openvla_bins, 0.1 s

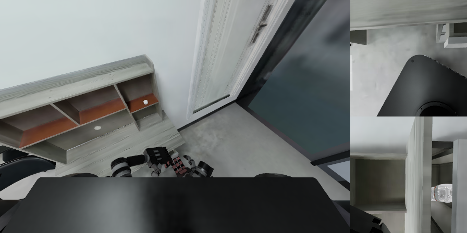R 53 340 920, 39 -46 80, -85 16 51, 105, tips -32 87 166, 38 199 219, 34 224 193, 34 246 163. L -120 366 748, 51 85 10, 0 11 -99, 94, tips -29 -95 161, 10 -194 196, 5 -219 172, 3 -235 141. Base. Camera 1264, -1 -61 -79

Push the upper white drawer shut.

126 125 130 128 128 128 229 128 128 128 128 128 128 128 128 128 128 128 128 127 128 127 128 128 128 196 128 128 128 128 128 128 128 128 128 128 128 128 128 128 128
